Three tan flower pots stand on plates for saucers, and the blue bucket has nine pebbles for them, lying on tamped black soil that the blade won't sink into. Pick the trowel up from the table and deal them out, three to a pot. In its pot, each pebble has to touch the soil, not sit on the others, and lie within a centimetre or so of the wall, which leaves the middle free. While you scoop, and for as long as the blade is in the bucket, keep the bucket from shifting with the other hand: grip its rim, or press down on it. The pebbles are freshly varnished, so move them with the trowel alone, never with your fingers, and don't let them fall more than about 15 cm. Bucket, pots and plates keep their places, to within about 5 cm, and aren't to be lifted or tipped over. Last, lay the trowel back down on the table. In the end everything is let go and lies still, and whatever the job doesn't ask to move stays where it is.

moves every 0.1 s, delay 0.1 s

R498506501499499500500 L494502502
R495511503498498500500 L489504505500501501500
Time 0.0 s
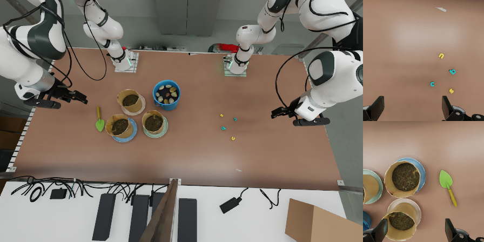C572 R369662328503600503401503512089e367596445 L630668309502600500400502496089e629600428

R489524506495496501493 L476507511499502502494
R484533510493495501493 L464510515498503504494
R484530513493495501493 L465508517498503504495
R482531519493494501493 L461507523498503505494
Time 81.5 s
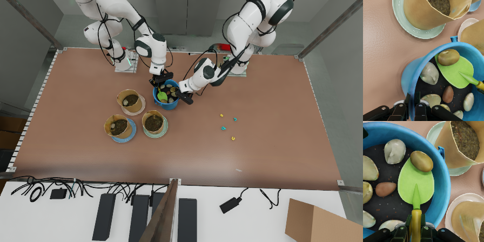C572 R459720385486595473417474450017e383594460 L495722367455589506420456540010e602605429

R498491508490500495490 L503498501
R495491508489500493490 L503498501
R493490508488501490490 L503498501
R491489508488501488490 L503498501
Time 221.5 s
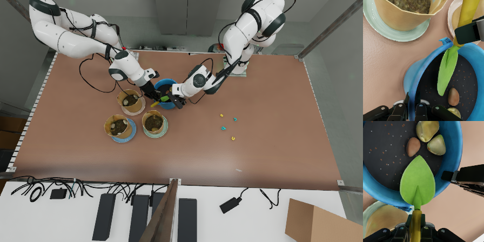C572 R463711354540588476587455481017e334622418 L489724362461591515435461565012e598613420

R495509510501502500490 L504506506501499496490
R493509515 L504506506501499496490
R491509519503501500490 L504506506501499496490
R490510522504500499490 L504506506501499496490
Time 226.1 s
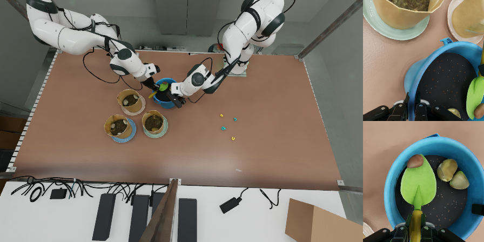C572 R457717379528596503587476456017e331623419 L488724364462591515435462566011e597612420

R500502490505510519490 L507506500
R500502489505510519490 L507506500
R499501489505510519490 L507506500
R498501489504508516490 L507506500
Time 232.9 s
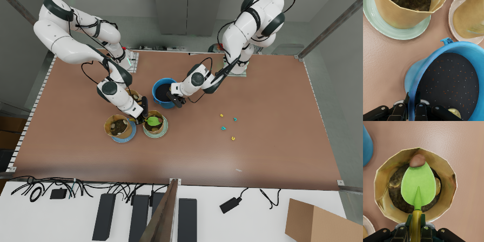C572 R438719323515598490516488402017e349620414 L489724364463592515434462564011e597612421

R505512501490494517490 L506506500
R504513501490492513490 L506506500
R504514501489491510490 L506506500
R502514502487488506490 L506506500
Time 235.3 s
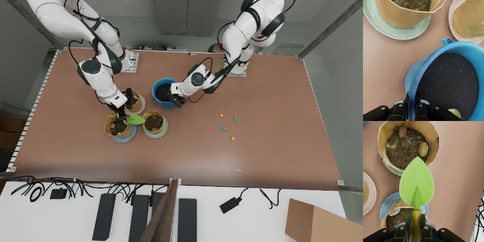C572 R414695319502597478518478404017e353603434 L489724364463592515433462564011e597612421

R492507515505500499490 L506505500
R496509513504499499490 L506505500
R497509512504499498490 L506506500
R496509511504499498490 L506506500
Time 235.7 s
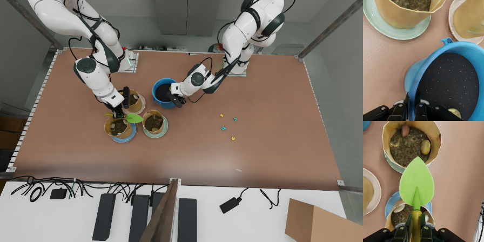C572 R412694321502598480516480403017e353602436 L489724364463592515433462564011e597612421

R496509510503499498490 L506505500
R496507508 L506505500
R497504505 L506505500
R499502502 L506506500
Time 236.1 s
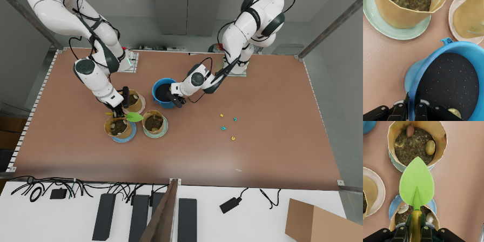C572 R411696323503598483516482403017e352601437 L489724364463592515433462564011e597612421

L506505500
R502499498 L506505500
R502499498 L506506500
R501499498 L506506500
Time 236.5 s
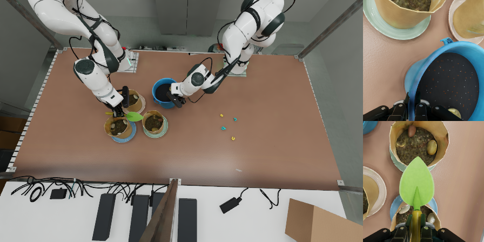C572 R411696324503598483516482403017e352601437 L489724364463592515433462564011e597612421

L506505500
L506505500
L506505500
R504499505 L506505500
R507498510 L506505500
R515496522498499499490 L506505500
R519495532496498499490 L506505500
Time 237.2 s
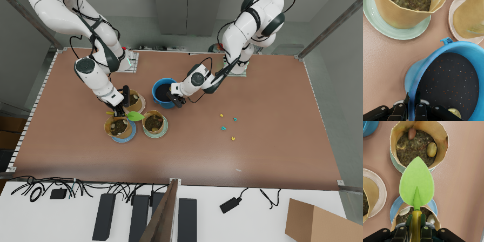C572 R413696325505598482517482403017e353600439 L489724364463592515433462564011e597612421

R515496530496499501490 L506505500
R513499533495499502490 L506505500
R516500533495500501490 L506505500
R521497535494500499490 L506505500
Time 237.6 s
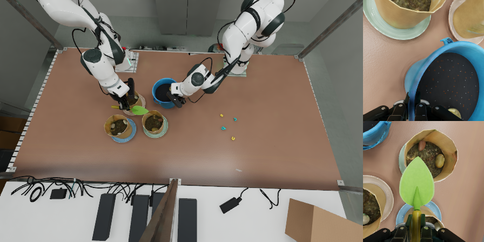C572 R419695335506598480520479404017e354597446 L489724364463592515433462564011e597612421

R517493524494500499490 L506505500
R520489523493500497490 L506505500
R523485525493499495490 L506505500
R528482531492498493490 L506505500
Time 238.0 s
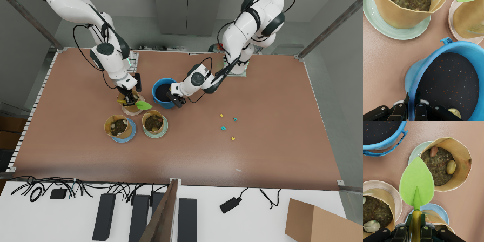C572 R424699345502597477521477405017e354596451 L489724364463592515433462564011e597612421

R524480526493498492490 L506505500
R525478528493498492490 L506506500
R526477529493498491490 L506505500
R529476533492498491490 L506505500
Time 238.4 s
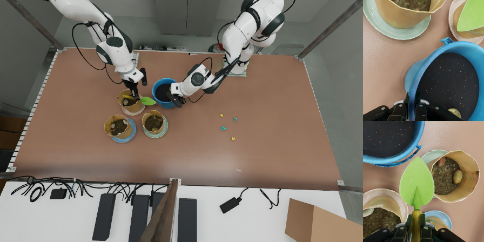C572 R430701355503597474523474406017e351596454 L489724364463592515433462564011e597612421

R525476526493499492490 L506505500
R525477527492499492490 L506505500
R526479527492499492490e467509504 L506505500
R527479528491498492490e469508504 L506505500
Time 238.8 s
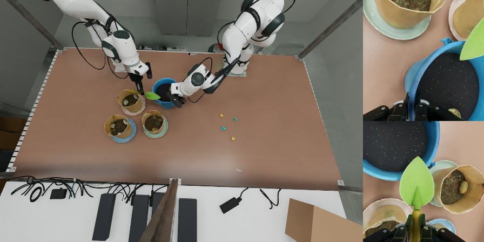C572 R437702365505596471525471408017e348596456 L489724364463592515433462564011e597612421

R528484529492498491490 L506505500
R528485526492498491490 L506505500
R525486522493499491490 L506505500
R520482513493499492490 L506505500
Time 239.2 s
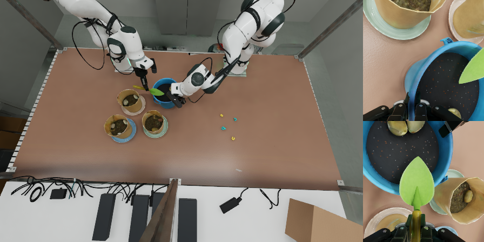C572 R443705375507594467526467409017e347596457 L489724364463592515433462564011e597612421

R518482508494499492490 L506505500
R517481504494500493490 L506505500
R517481502494500493490 L506505500
R517480501493500493490 L506505500
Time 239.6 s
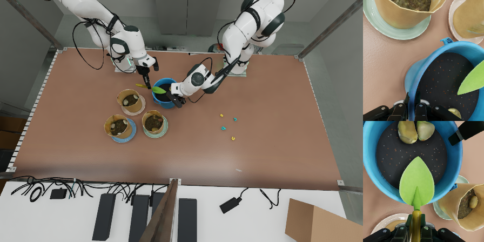C572 R445708380508594467526466410017e348596457 L489724364463592515433462564011e597612421

R517480500493500493490 L506505500
R516480498494500494490 L506505500
R516480497494500494490 L506505500
R517480496493500494490 L506505500
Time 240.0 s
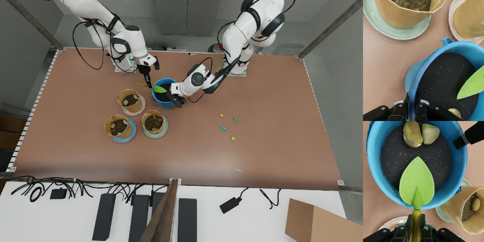C572 R446710383509594466526465410017e348596458 L489724364463592515433462564011e597612421

R517480496493500494490 L506505500
R516480494494500494490 L506505500
R515478492494500494490 L506505500
R515477490494500495490 L506505500
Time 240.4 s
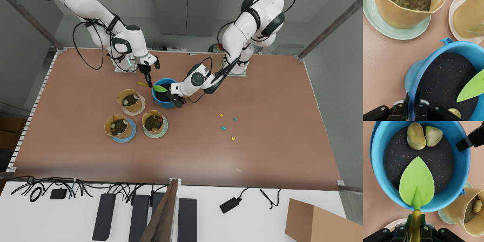C572 R447711384510593466526464410017e348595458 L489724364463592515433462564011e597612421

R514477489494500495490 L506505500
R514477489494500495490 L506505500
R512478490495501495490 L506505500
R509481492496501497490 L506505500
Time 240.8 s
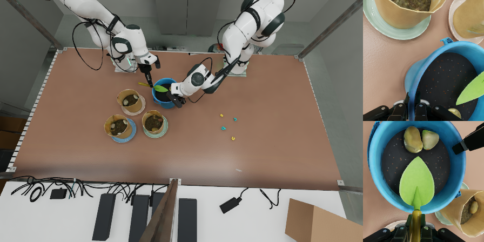C572 R449709383512592463526461411017e348595458 L489724364463592515433462564011e597612421

R505487495498500498490 L506505500
R501492499 L506505500
R498497501 L506505500
R497499503 L506505500
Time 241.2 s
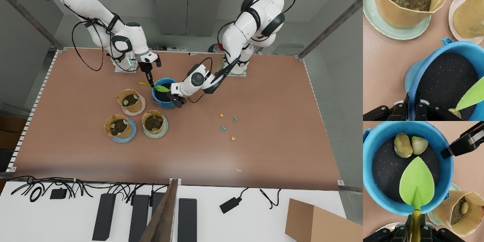C572 R451705381514591460524458413017e348595458 L489724364463592515433462564011e597612421

R496500503 L506505500
R496502503 L506505500
R497502503 L506505500
R498503503 L506505500
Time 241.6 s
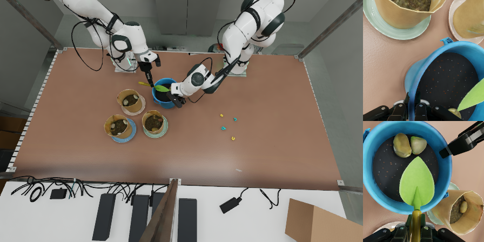C572 R451705381514591460524458413017e347596458 L489724364463592515433462564011e597612421

R499503503 L506505500
R500503502 L506505500
R500501501 L506505500
L506505500
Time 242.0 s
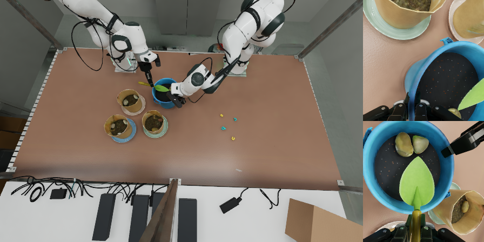C572 R450705382514591461524458412017e347596458 L489724364463592515433462564011e597612421

L506505500
L506505500
L506505500
L506505500
L506505500
R501505503498502500490 L506505500
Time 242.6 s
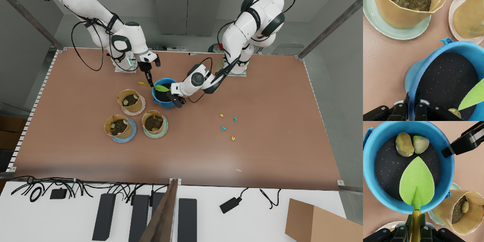C572 R450705382514591461525458412017e346596458 L489724364463592515433462564011e597612421

R502510506496505500490 L506505500
R503518510494509500490 L506505500
R505525514492512500490 L506505500
R505527510494510501490 L506505500
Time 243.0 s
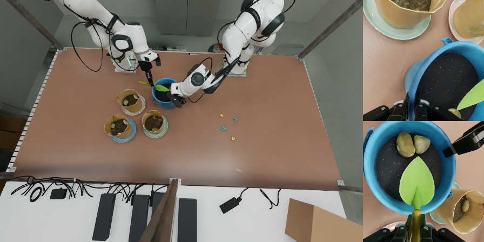C572 R450707384513590457522455413017e347596458 L489724364463592515433462564011e597612421

R503528503496508502490 L506505500
R502523496497506505490 L506505500
R502517492497506506490 L506505500
R504512492496507507490 L506505500
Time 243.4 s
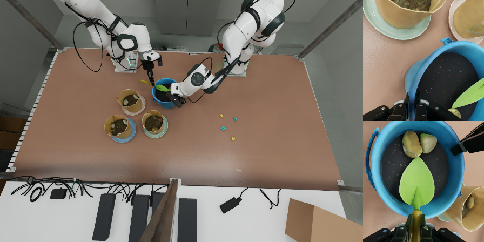C572 R450712388509588454518453413017e351595459 L489724364463592515433462564011e597612421

R505507491496508508490 L506505500
R509505493496507508490 L506505500
R512505497497507507490 L506505500
R517508502498506504490 L506505500
